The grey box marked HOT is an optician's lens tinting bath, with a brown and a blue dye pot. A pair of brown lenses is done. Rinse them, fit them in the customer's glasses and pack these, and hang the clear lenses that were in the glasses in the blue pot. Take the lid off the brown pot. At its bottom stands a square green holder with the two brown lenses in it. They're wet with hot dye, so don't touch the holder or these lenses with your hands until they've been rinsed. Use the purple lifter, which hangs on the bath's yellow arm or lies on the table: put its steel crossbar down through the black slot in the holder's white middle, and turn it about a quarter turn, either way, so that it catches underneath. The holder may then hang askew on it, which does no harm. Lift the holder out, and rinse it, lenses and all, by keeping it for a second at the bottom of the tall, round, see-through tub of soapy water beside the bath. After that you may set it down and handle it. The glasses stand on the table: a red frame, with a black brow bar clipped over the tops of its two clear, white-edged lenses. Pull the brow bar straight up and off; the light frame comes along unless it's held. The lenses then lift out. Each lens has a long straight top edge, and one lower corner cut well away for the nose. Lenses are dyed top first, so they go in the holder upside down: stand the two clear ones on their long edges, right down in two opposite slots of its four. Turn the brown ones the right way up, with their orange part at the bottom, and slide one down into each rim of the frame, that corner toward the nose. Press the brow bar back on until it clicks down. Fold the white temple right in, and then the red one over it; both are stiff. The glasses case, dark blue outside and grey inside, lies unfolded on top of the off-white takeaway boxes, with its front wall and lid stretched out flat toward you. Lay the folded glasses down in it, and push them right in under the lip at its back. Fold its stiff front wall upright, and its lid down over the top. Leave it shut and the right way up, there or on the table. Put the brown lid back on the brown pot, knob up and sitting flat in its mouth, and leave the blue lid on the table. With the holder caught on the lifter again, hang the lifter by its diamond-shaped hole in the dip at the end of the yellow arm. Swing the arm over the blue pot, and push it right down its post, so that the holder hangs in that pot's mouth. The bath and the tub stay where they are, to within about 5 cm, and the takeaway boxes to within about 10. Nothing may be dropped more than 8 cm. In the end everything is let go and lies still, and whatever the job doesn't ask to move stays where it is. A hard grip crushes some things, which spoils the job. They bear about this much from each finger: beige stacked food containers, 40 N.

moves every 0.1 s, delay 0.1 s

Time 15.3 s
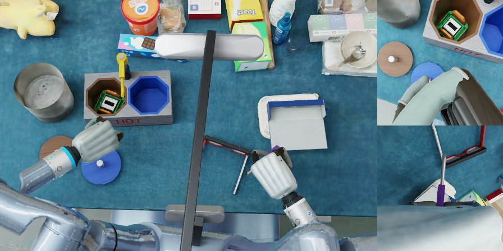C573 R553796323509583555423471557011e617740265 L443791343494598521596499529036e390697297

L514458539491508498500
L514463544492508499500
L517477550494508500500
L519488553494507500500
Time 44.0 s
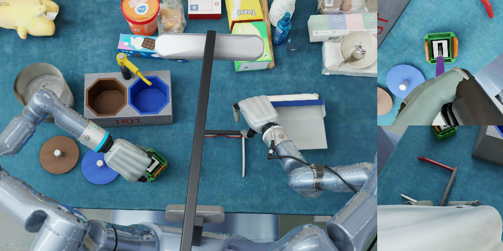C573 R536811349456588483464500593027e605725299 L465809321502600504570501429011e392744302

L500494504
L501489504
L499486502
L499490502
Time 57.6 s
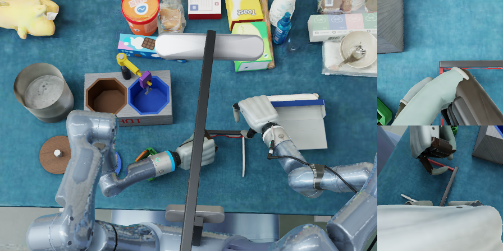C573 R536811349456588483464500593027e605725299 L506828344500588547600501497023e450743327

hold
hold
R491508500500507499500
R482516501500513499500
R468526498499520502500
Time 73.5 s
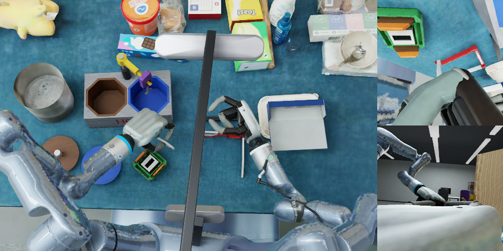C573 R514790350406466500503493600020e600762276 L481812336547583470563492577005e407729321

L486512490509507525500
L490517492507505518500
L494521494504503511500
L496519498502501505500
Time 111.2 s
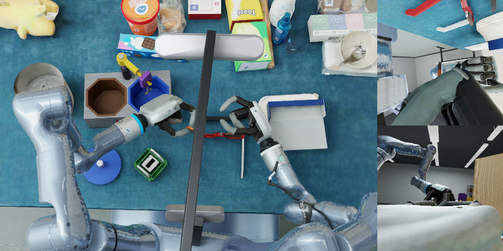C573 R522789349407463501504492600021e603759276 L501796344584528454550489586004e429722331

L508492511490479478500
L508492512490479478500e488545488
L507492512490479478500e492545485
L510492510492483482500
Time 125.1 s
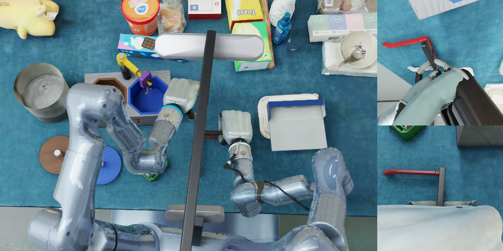C573 R524830350453588500498499600010e581757302 L506806360557580483526502596027e457710330

R500504498
R500503498
R500503498
R501503498e499497503
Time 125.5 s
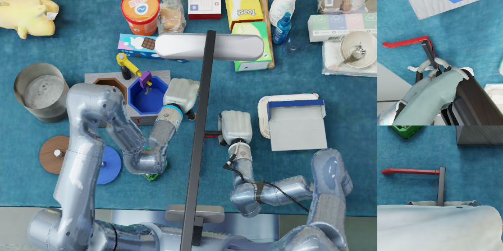C573 R523831350453588501498498600010e580758302 L506806360557580483526502596027e457710330

R501503498e499497503
R501503498
R501502498
R501502498
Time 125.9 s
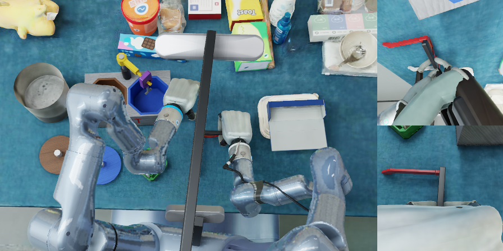C573 R523831350453588501498498600010e580757302 L506806360557580483527502596027e457710329

R501502498
R501502498
R501502498
R501502498
R501502498
R501495498
R501489499
R499487513 L503507504500497503500
R499488527501500501494 L505514508500494505500
R498492535501499500494 L508518508500492505500
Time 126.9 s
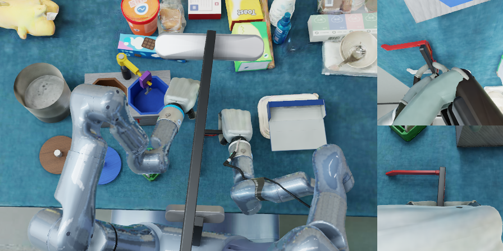C573 R523828354453588498498501600010e580753305 L507809363554583487521502598027e462713328

R498495538 L507519508500492505500
R497498534 L507518508500493505500
R498501528501499501494 L507518509500493505500
R498506516 L506514505499494503500
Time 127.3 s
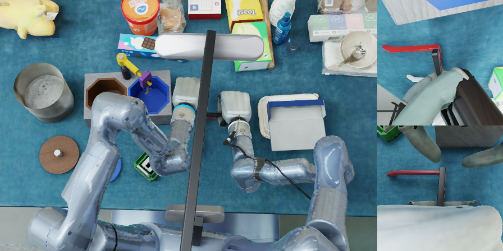C573 R523829365454589498496501600010e580751307 L509815367548587493512501599027e469718326

R499508507 L505510502499496502500
R498504502 L503505501
R499500501 L502502499
R499499501
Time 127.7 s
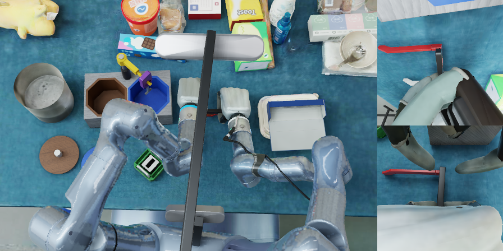C573 R523831367453588498496500600010e579751307 L510818367547588494509502600027e472722324

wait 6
L502512499
L503524498500499499500
L501526495
L500520498
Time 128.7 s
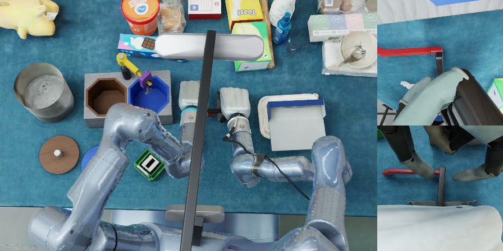C573 R523831367453588498496500600010e579751307 L511825367548588494508503600027e473726323

L500517500
L499517499
L499511499
L499504500
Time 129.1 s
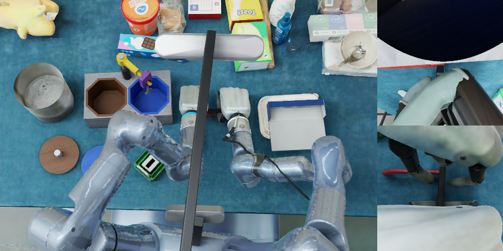C573 R523831367453588498496500600010e579751307 L511830367548588494508503600027e474732322

L500500501500500501471
L499501500500500501471
L500500500500500500492
L501501499500501500494
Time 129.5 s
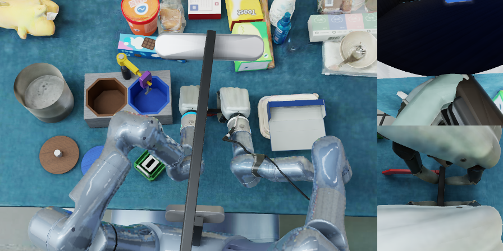C573 R523831367453588498496500600010e579751307 L511830367547588494507503600010e474732322

L501501499500501500494
L500501499500500500494
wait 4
R500500500500500500524
R500500500500500500524
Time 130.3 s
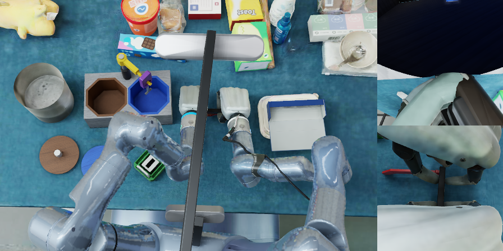C573 R523831367453588498496500600011e579751307 L511830367547588495507502600010e474732322

R500500500500500500515
R500500500500500500505
hold
hold
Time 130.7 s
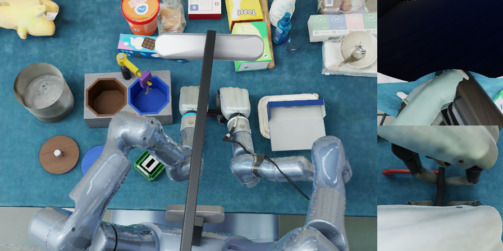C573 R523831367453588498496500600024e580750307 L511831367547588494508502600010e474732322

hold
R504488500
R509476500
R516478499507496494516
R520488497513491488516
R520496492516488485527
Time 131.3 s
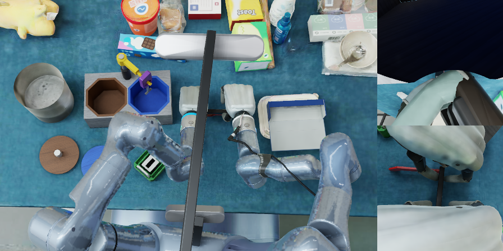C573 R528823366461592503489492599035e583748307 L511831367547588494508502600010e474732322

R521498493518487483521
R521501491519486483528
R520501492519486483521
R515510493513490488518
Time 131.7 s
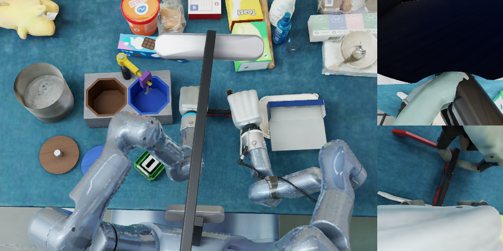C573 R537823363483596524465471589069e585752304 L511831367547588494507503600010e474732322

R509517495508493492510
R500519495502498500500
R492517496499500506500
R485510498496501512496
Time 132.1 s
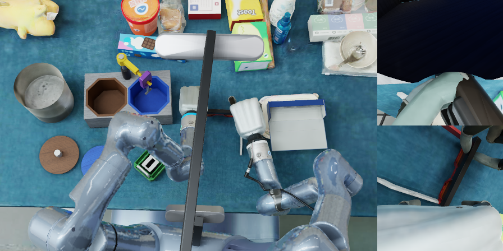C573 R537829362482595527462468587073e584756301 L511831367547588494507503600010e474732322

R481504499495502516500
R479501503496502518500
R480501507497502518500
R485501511498502515494
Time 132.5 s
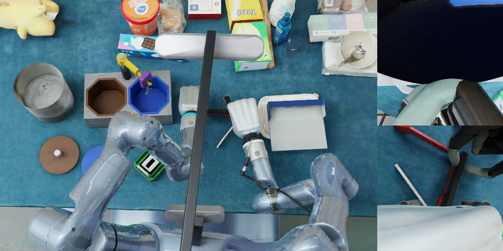C573 R530830365458587524475463590073e582759299 L511831367547588494507502600010e474732322

R489501512498501512494
R492500510499500506500
R494500509
R495500508
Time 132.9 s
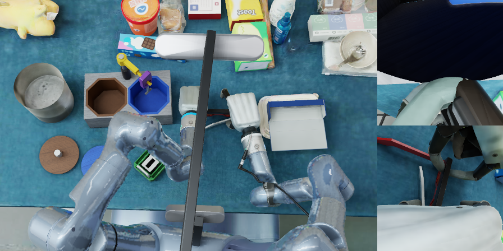C573 R527830369452584523478462590070e580760299 L511831367547588494507502600010e474732322

R496500508
R497500505
R498500501
hold
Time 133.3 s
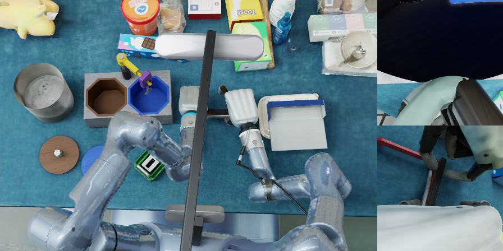C573 R527830371452584523478462590070e580760300 L511831367547588494507502600010e474732322

hold
R500493496
R501486492
R503476495
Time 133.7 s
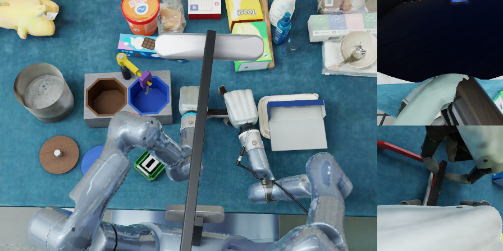C573 R526827369451584523478463590070e581758301 L511831367547588494507502600010e474732322

R503471498
R504480499491505500484
R505493497481509500484
R504502496475511501477
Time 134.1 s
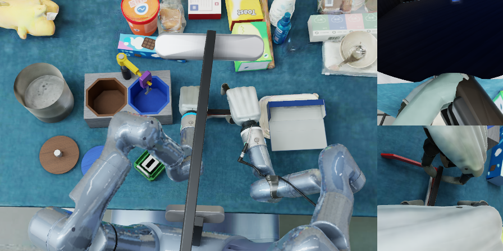C573 R528821367453587515484475595053e585750305 L511831367547588494507502600010e474732322

R503505496475512500484
R501508497483508500491
R499510498492503501500
R501514499497501500500
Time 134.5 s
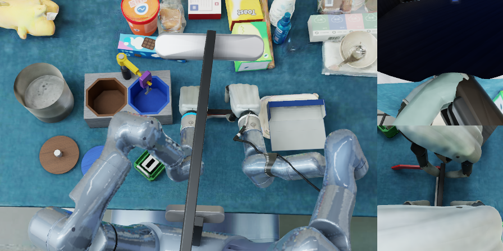C573 R529824366454589499495499600035e584744309 L511831367547588494507502600010e474732322

R500515499
R500517498
R500517498
R500510498
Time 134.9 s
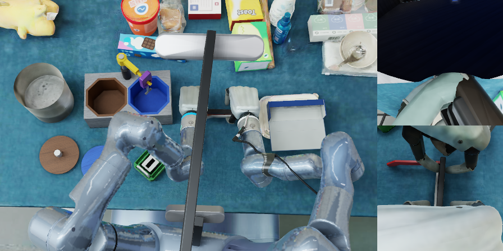C573 R529830367453588499496499600035e583746308 L511831367547588494507502600010e474732322

R499504498
R500501500500500500467
R500501499500500500467
R500500499500500500494
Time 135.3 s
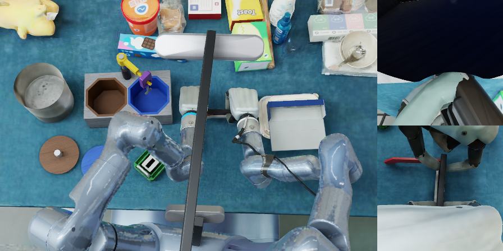C573 R529831366454589498496500600010e583747308 L511831367547588494507502600010e474732322

R500500499500500500494
R499500499500500500494
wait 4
L500499500500500500524
L500499500500500500524
